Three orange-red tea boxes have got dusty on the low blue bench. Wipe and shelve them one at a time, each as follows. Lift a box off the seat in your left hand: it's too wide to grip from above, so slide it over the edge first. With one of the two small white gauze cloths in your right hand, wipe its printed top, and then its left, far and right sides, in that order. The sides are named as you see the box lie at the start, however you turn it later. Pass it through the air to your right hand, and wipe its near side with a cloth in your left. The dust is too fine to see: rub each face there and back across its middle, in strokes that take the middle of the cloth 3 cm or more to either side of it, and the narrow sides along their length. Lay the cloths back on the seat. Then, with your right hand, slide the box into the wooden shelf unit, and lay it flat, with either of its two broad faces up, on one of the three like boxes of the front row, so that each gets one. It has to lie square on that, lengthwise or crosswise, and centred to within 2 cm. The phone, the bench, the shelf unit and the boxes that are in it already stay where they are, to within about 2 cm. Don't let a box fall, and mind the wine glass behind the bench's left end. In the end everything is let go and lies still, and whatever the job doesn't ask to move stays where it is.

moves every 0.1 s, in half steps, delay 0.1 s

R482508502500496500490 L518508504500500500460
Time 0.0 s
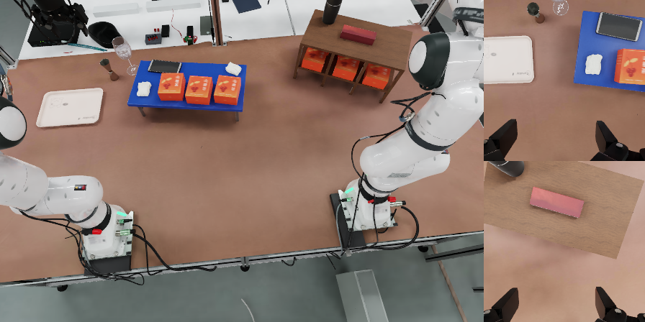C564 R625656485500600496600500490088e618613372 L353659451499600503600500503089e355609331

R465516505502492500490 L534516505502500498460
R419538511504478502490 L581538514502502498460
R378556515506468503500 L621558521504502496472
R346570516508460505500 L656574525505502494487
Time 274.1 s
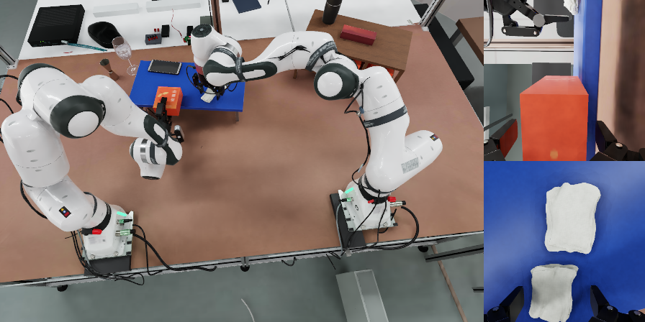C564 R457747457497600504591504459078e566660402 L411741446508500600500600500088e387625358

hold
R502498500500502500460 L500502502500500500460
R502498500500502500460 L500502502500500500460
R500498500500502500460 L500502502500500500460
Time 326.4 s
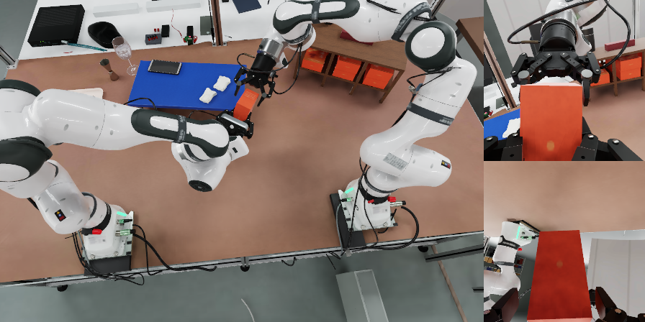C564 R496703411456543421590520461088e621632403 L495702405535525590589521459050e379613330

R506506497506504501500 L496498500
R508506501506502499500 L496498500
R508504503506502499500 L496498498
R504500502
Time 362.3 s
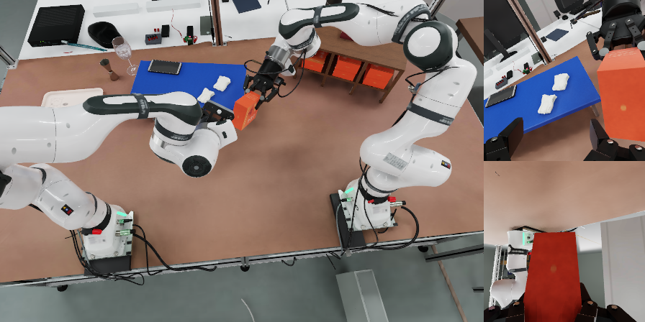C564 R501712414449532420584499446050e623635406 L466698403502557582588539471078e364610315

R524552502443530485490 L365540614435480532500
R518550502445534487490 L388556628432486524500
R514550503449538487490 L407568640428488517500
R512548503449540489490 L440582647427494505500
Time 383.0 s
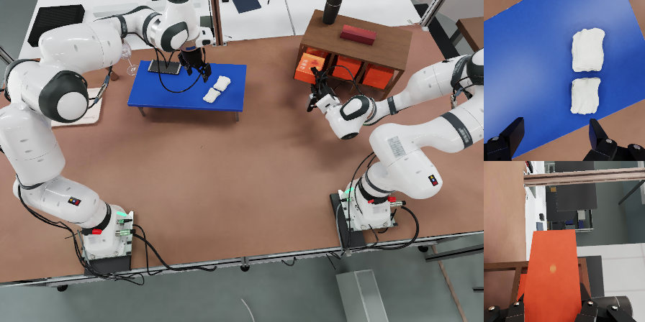C564 R571737481468499595503400500050e676654391 L446722461502600501585499448076e377625366

R503506492e515516491 L454488476495498506500
R501504494 L462488478498498504500
R498502496 L464486481
R496500496 L463484483
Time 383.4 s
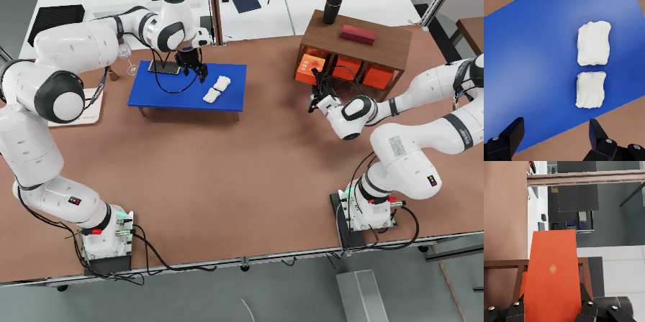C564 R572738480467499595502400500050e678656389 L444722460502600500585499448076e375624364

R496500496 L465484485
L471486489
L483492492
L494498497
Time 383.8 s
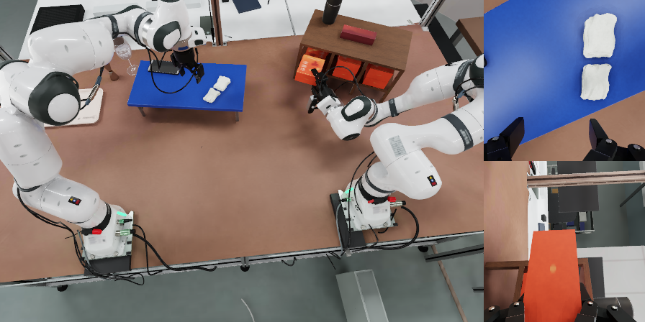C564 R571738480467499594502400500050e678657389 L439720458501600500586500449076e374622362

L502504500
L506506503
L506506505
L506504505
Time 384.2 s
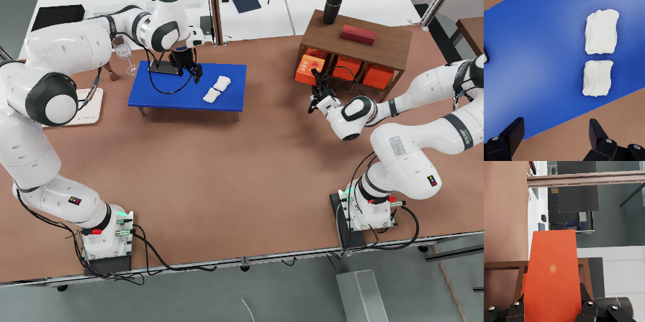C564 R571738480467499594502400500050e678657389 L438720457500600500586500449076e373621361

L506504505
L506504505
L506504505
L506504505
L505504507
L505502507
L507500507
L507498507
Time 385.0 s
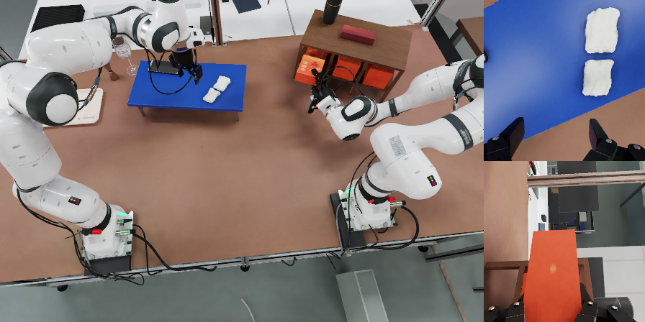C564 R571738480467500594502400500050e678657389 L438721457500600499586500449076e374622361

L505496507
L504498504
hold
hold
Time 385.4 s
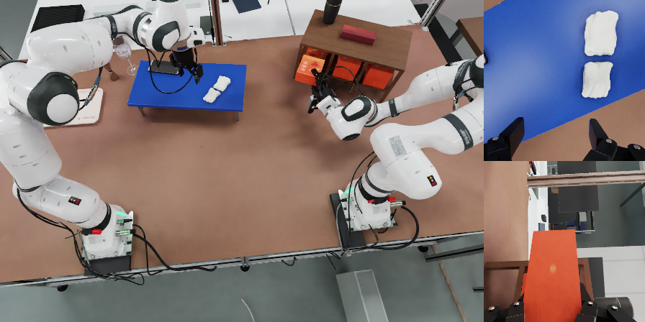C564 R571738480467500594502400500050e678657389 L439720458500600500586499449076e374622361

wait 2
R503498506
R505498513
R506498517
R508498521e513516495
R510498525e515520493
R510500527
R509500529
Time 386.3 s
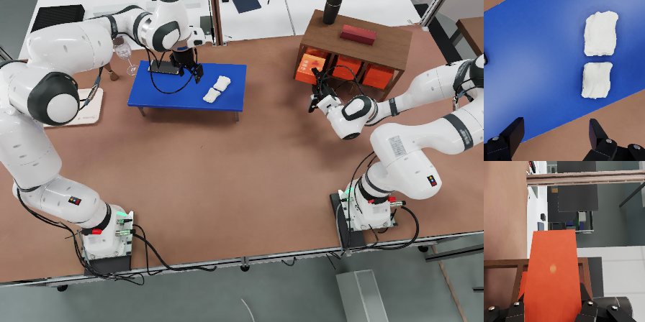C564 R572738481467499594501400499050e678657389 L439720458501600500586499449076e374622361

R509500529
R507500529e523534492
R507498531e525538490
R507498531
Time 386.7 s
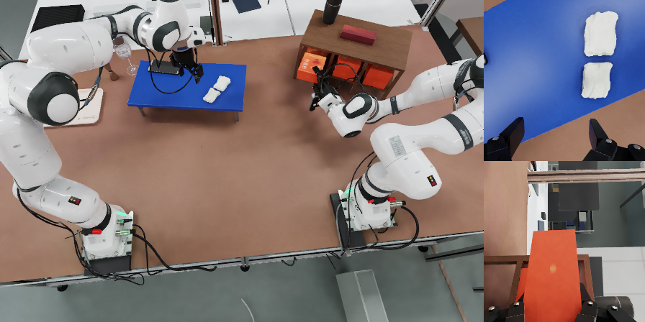C564 R573738483467499594500400499050e678657389 L439720458501600500586499449076e374622361

R507496533
R505496533497500506490
R502496526497500506490
R502496526497500508490e529548491
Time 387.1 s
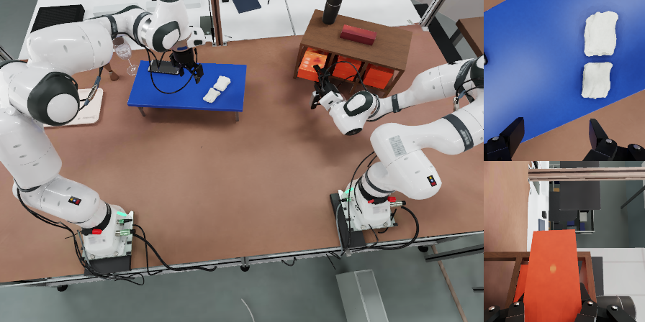C564 R575738486467499594499400499050e679657389 L439720458501600500586499449076e374622361

R503496528497500508490e531552491
R505496531497500508490
R509496533497502508490
R509496533497502506490
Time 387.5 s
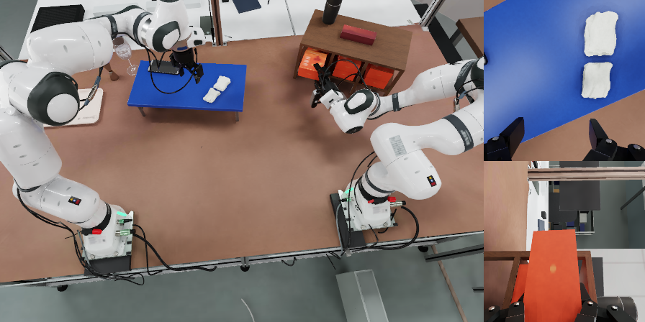C564 R575738488466499594499400499050e680658389 L439720458501600500586499449076e374622361

R507496533497502506490
R505496533497500506490e527548494
R505498533497500506490e527548494
R505498533497500506490
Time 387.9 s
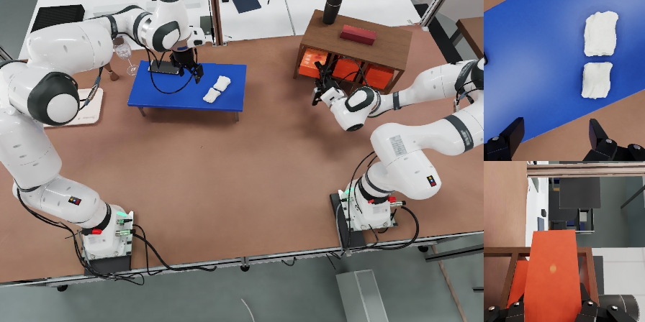C564 R577738491466499594499400499050e680660389 L439720458501600500586499449076e374622361

R505498529497502508490
R505498529497502508490
R505498529497500506490
R505498531497500506490
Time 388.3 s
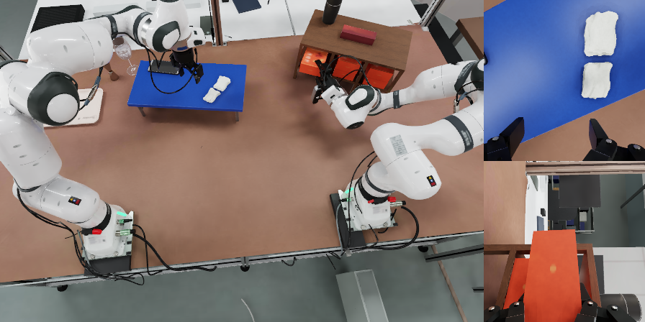C564 R578738494467499594499400499050e681661389 L439720458501600500586499449076e374622361

R507498531497500506490e523546494
R507498533497500508490e523548494
R507500533497500508490
R507500533497502508490
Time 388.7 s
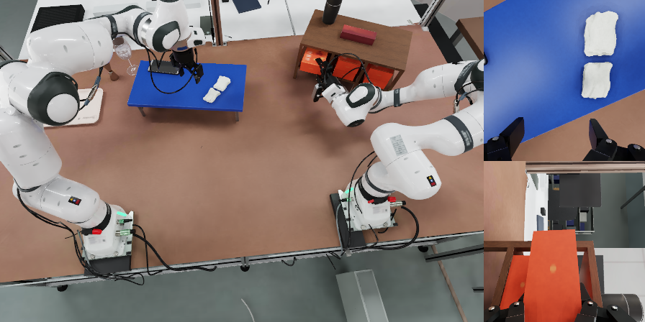C564 R579738496466499594498400499050e681662389 L439720458501600500586499449076e374622361

R507500531497502508490
R505500531497500508490
R505502531497500508490
R503502530497500508490
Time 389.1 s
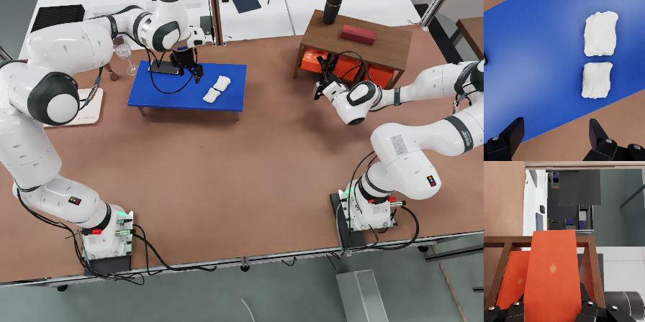C564 R580738499467499594499400498050e682663389 L439720458501600500586499449076e374622361

R502502526495500508490
R498502520495500508490
R495502516495500508490e516540497
R495502514495500508490e516540497
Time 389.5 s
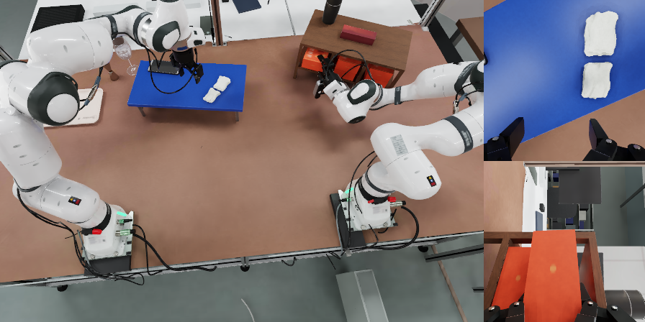C564 R581738501467499594498400498050e682664389 L439720458501600500586499449076e374622361

R495502514495500508490
R497502514495500508490
R499502512497500508490
R501502508497502506490
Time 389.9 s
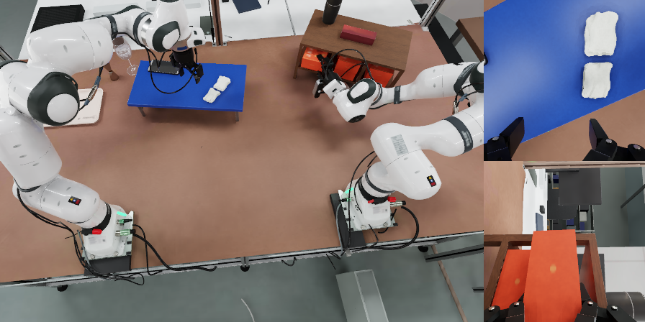C564 R580738502466499594500400499050e682665389 L439720458501600500586499449076e374622361

R502502502
hold
hold
hold
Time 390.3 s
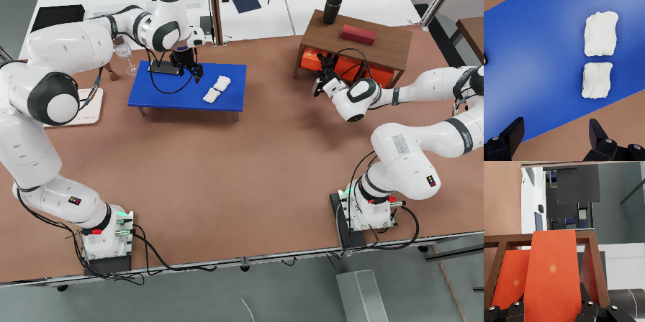C564 R580738503467499594503400500050e684669389 L439720458501600500586499449076e374622361

hold
hold
hold
R500500498500498498539
R500502498500498498539
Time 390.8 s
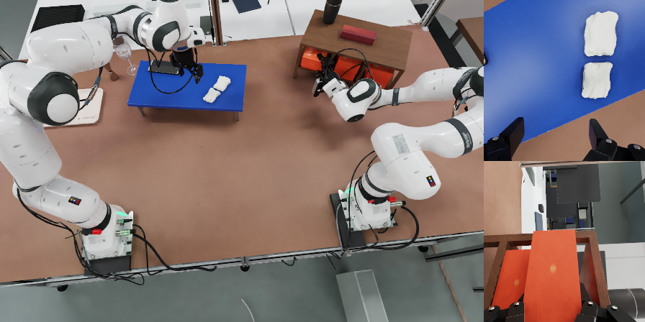C564 R580738503467499595503400500050e684670389 L439720458501600500586499449076e374622361

R502502500500498498539
R502502502500498498534
R504502502500498498522
R504502504500500498510
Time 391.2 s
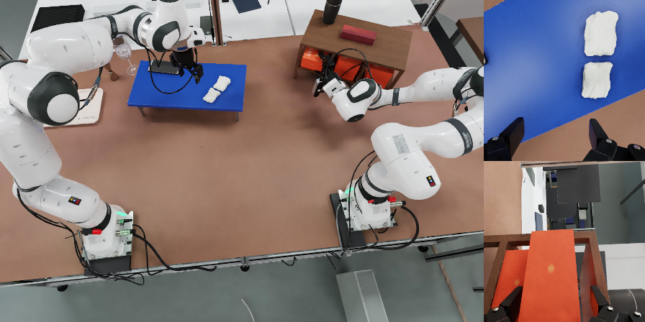C564 R580738503467499594502400500084e684670389 L439720458500600500586499449076e374622361

R502502502
R500500498e502500498
R492496477e505498490
R484490458
R471490425
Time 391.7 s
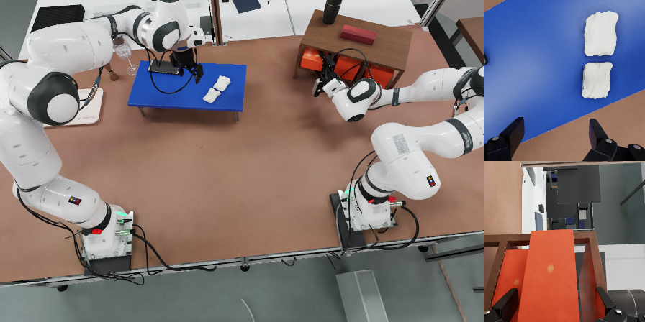C564 R580738502467499594501400500088e685670388 L439720458501600500586499449076e374622361

R465490402
R467496405497496494500
R472504415491492487500
R482514454484478472500
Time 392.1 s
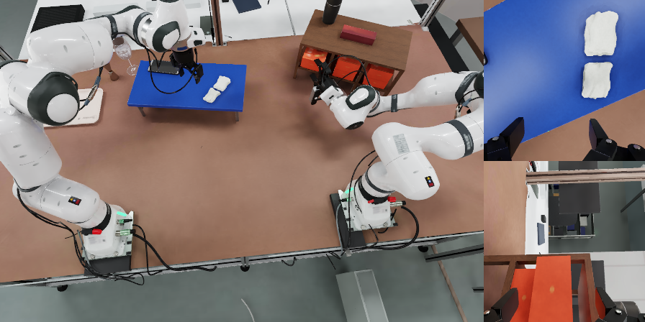C564 R573737490463500593500400500088e686669386 L439720458501600500586499449076e374622361

R485524487476466458500
R493524509476464454460
R498518522480468456460
R498510522487480471460
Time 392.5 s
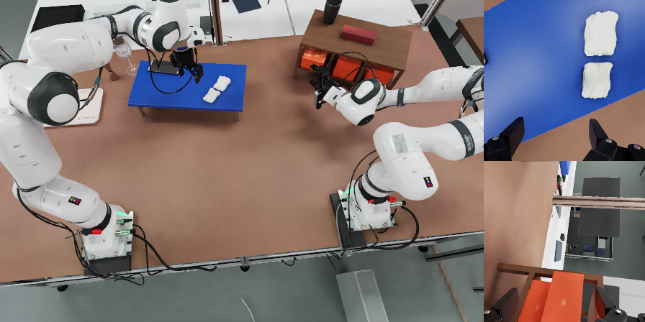C564 R571741485450516585482402508081e685662383 L439720458501600500586499449076e374622361

R492506517492490483460
R491506511495496493467e446438523
R493506507494500499477e458456518
R497506508494502499486
